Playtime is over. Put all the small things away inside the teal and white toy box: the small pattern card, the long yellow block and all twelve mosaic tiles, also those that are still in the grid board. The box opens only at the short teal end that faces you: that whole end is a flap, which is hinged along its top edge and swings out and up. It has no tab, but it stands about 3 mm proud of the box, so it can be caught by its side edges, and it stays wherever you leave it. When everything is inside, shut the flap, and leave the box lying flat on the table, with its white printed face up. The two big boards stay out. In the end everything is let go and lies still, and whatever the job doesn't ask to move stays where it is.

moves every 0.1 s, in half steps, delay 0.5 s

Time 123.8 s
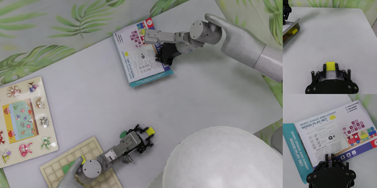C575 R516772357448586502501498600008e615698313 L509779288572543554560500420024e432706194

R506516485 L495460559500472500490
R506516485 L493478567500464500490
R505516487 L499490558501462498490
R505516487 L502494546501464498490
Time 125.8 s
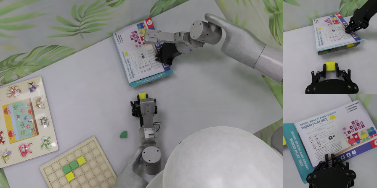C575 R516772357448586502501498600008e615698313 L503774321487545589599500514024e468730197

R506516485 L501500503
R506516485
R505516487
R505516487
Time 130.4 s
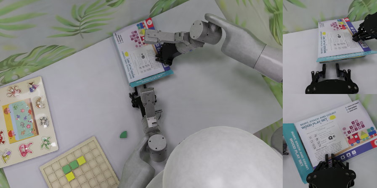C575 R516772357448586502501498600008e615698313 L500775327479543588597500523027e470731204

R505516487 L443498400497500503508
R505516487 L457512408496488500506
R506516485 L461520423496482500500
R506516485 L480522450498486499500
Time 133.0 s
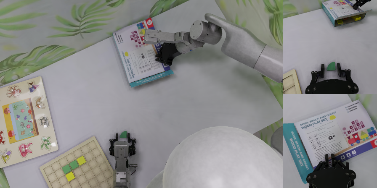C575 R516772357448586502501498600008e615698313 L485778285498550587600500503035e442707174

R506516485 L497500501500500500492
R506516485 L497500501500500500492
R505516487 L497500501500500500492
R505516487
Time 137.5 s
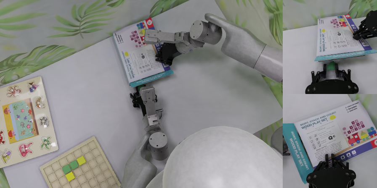C575 R516772357448586502501498600008e615698312 L501777329478546586597500525023e475732206

R505516487 L496502516
R506516485 L496500514
R506516485 L495500513502500501490
R505516487 L495502513
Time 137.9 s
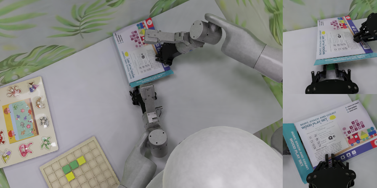C575 R516772357448586502501498600008e615698312 L501777332478545586597500525023e475733208

R505516487 L496502516504500502490
R506516485 L497502512
R506516485 L498502510502500501490e489498515
R505516487 L497502512504500500490e488498517
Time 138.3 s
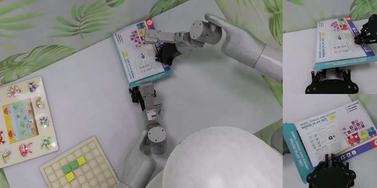C575 R516772357448586502501498600008e615698312 L500777334478544587597500525023e476733210

R505516487 L492502514
R505516487 L494504508
R506516485 L497502507
R506516485 L499502506
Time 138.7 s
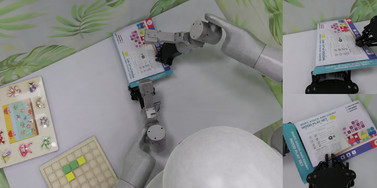C575 R516772357448586502501498600008e615698312 L499777337477543588597500525023e476733212

R505516487 L498502504
R505516487
R506516485
R506516485
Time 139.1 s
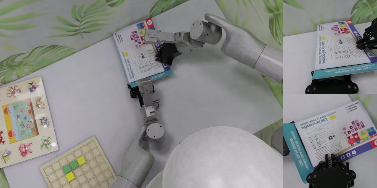C575 R516772357448586502501498600008e615698312 L499777339477541588597500525023e474732214

R505516487
R505516487
R505516487
R506516485
R506516485 L501498498502500501514
R505516487 L502498496502500501505
R505516487 L503498488
R505516487 L504496480
R505516487 L509492463
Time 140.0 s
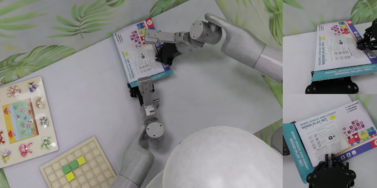C575 R516772357448586502501498600008e615698312 L498778339477541588597500525023e474732214

R506516485 L515490445
R506516485 L508490430496502500500
R505516487 L499488421492504499500
R505516487 L474484413492506499500
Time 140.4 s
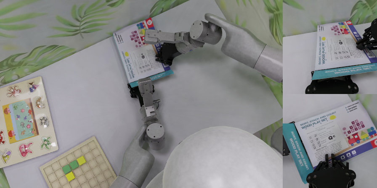C575 R516772357448586502501498600008e615698312 L499777338477540589597499525028e474732213

R505516487 L458484406494508498500
R506516485 L442486406498510499500
R506516485 L437484408498510499500
R505516487 L429486411497510501500
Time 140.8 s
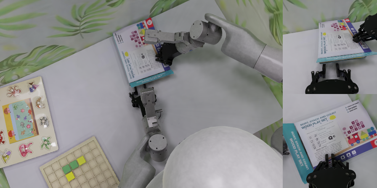C575 R516772357448586502501498600008e615698312 L500775328478542588597500524027e471731204

R505516487 L428486415499508502500
R505516487 L428490415
R505516487 L428492413
R505516487 L428496413498496499507
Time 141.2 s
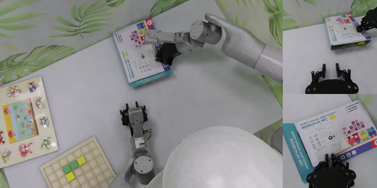C575 R516772357448586502501498600008e615698312 L491772310484545588598499518027e458724189

R506516485 L428500413497492501507
R505516487 L428502413499488502505e474428465
R505516487 L428504413499484502500e480434470
R505516487 L429510411497478501500
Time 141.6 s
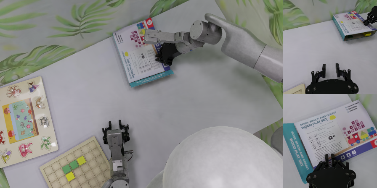C575 R516772357448586502501498600008e615698312 L477769293487544589599500514027e443708176

R505516487 L427514410496474500500
R506516485 L430514414498474499500
R506516485 L431516416498474499500
R505516487 L443518430497478501500
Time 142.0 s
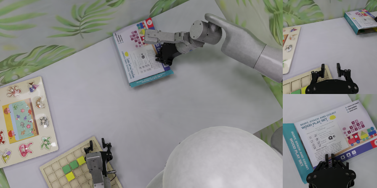C575 R516772357448586502501498600008e615698312 L462768276481544588598499521034e435693168

R505516487 L453518443497484501500
R505516487 L469518461498488499500
R505516487 L481518474499492502500
R506516485 L494510489
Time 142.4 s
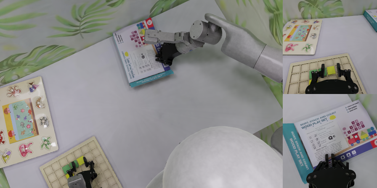C575 R516772357448586502501498600008e615698312 L447770260465544583592499539034e433684166

R505516487 L500504496
R505516487
R505516487
R505516487
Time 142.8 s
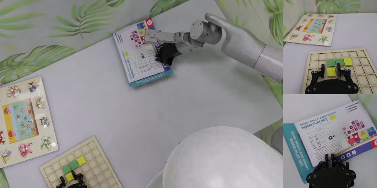C575 R516772357448586502501498600008e615698312 L438773250456545578587500549034e432682165

R506516485
R506516485
R505516487
R505516487 L505502498498500499509
R505516487 L510504498498500499509
R505516487 L514506497501500498506
R506516485 L512506498
R506516485 L505510498
R505516487 L502512501
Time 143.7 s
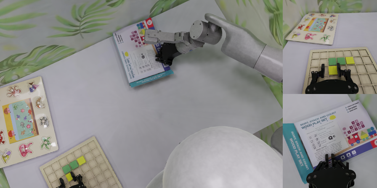C575 R516772357448586502501498600008e615698312 L438774249455545577587500550035e433683164

R505516487 L501508503
R505516487 L499504502
R506516485 L500504500
R505516487 L502504501
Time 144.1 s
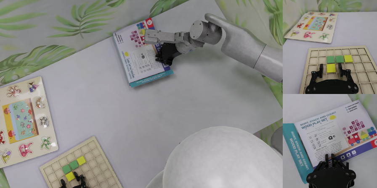C575 R516772357448586502501498600008e615698312 L440775248455545577586500550042e434684164

R505516487 L501504503
R505516487 L502504501
R505516487 L503504499
R506516485 L503504499
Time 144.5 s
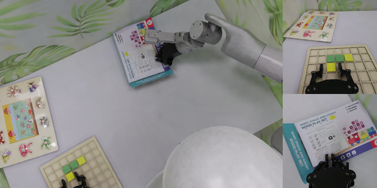C575 R516772357448586502501498600008e615698312 L440777248455545577586500550042e435685164

R506516485 L503504499
R505516487 L504504500
R505516487 L504504502
R505516487 L502504501
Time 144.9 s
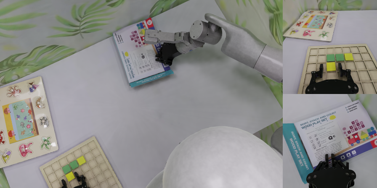C575 R516772357448586502501498600008e615698312 L440778248455545577586500550042e435686163

R505516487 L503504499
R505516487 L503506497
R506516485 L500500500
R506516485
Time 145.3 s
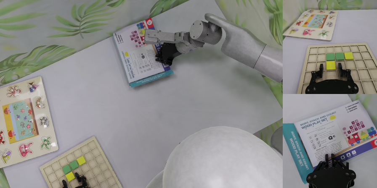C575 R516772357448586502501498600008e615698312 L440778248455545577586500550042e436687163

R505516487
R505516487
R505516487
R505516487
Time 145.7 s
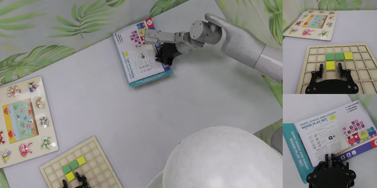C575 R516772357448586502501498600008e615698312 L440779248455544578586499550042e436687163

R506516485 L502496501500500500492
R505516487 L501494503500500500492
R505516487 L499494502499500502495
R505516487
R505516487
R506516485
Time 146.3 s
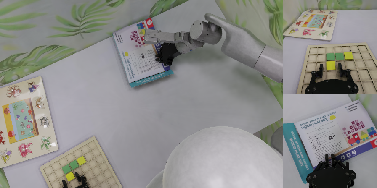C575 R516772357448586502501498600008e615698312 L440778248455545577586499550041e436687163

R505516487
R505516487
R505516487
R505516487
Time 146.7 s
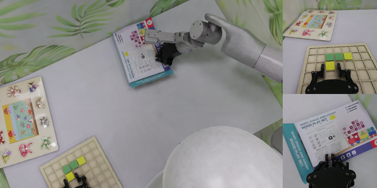C575 R516772357448586502501498600008e615698312 L440778248455545577587500550035e436686163

R505516487 L500500500501498498490
R506516485 L498500499501498498490
R505516487 L499504497500498500493
R505516487 L501506498
R505516487 L501506498
R505516487
R505516487 L501502498500500500489
R506516485 L500502500500500500489
R505516487 L500502500501500498491
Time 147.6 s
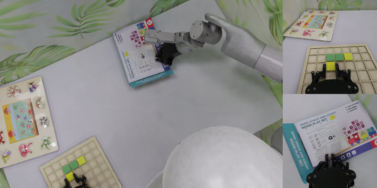C575 R516772357448586502501498600008e615698312 L440778248455545577586500551026e436687163

R505516487 L500502500501500498492
R505516487 L501502498500500500492
R505516487
R505516487
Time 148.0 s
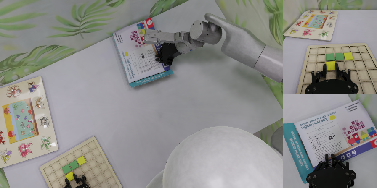C575 R516772357448586502501498600008e615698312 L440778248454545577586500551024e436687163

R505516487
R505516487
R505516487
R505516487
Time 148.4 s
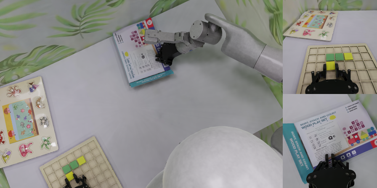C575 R516772357448586502501498600008e615698312 L440778248455544577586499551024e436687163

R505516487
R506516485
R505516487 L500496500
R505516487 L498492499
R505516487 L498484499
R505516487 L499476502
R505516487 L512464527500508500490
R506516485 L526454550500514500490
R505516487 L542450581503520499490
R505516487 L552454598503526499490
R505516487 L554456608504528502490
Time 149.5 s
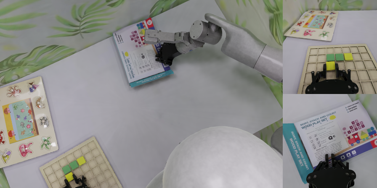C575 R516772357448586502501498600008e615698312 L440777247454545577586500551024e435686164

R505516487 L553460610504526502490
R506516485 L558464609504524500490
R505516487 L560464610504524500490
R505516487 L564472605504522500490
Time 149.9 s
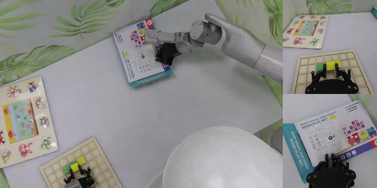C575 R516772357448586502501498600008e615698312 L447770258464547581591500541024e432684165

R505516487 L569476603505518498490
R505516487 L576486598504514500490
R505516487 L580492593504510500490
R505516487 L588504585e573596553
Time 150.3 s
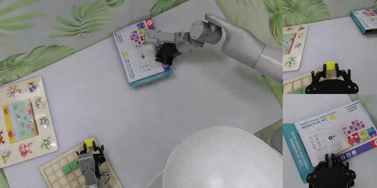C575 R516772357448586502501498600008e615698312 L459765278480547586597501523024e434691169

R505516487 L590512580e584592558
R505516487 L596522571501496498490
R505516487 L594526566500492500490
R505516487 L593530568501492498490
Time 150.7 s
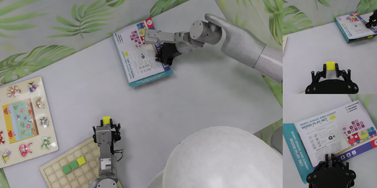C575 R516772357448586502501498600008e615698312 L474763297490547588599500511024e441706176

R506516485 L588532570503492499490
R506516485 L565528571504494502490
R505516487 L549524569502496501490
R505516487 L520516556
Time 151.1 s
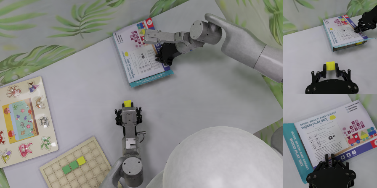C575 R516772357448586502501498600008e615698312 L492767312490547588599500511024e456723188

R505516487 L505508544504498500490
R505516487 L496502524
R505516487 L495496511
R505516487 L496494505
